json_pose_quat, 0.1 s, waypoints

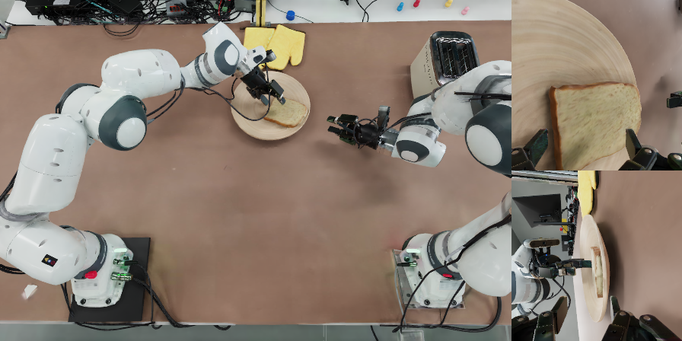R 435 -233 96, 47 83 -29, -15 -25 -96, 51. L 544 -45 61, -31 -59 -74, -38 -64 67, 85. Camera -83 13 1041, 35 2 -94, 0 -100 -2
{"right": {"position": [0.435, -0.233, 0.096], "rotation": [0.576, -0.777, 0.207, -0.150], "gripper": 0.051}, "left": {"position": [0.544, -0.045, 0.061], "rotation": [0.350, 0.901, -0.243, -0.080], "gripper": 0.085}}

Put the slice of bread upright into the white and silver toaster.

{"right": {"position": [0.438, -0.234, 0.095], "rotation": [0.574, -0.777, 0.207, -0.154]}, "left": {"position": [0.545, -0.039, 0.053], "rotation": [0.332, 0.909, -0.236, -0.087]}}
